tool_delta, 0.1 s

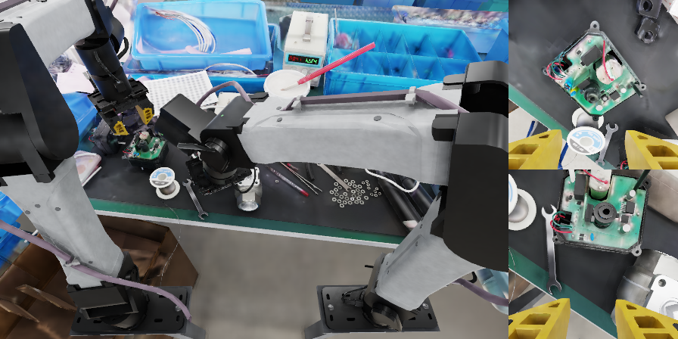R -78 447 305, -18 90 41, 90 -2 44, 29. L -276 420 432, 1 100 -2, 75 1 66, 42. Camera 566, 0 81 59, 100 0 0

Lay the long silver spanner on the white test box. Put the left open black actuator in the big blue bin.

R508473517501503498499 L500500500500500500499
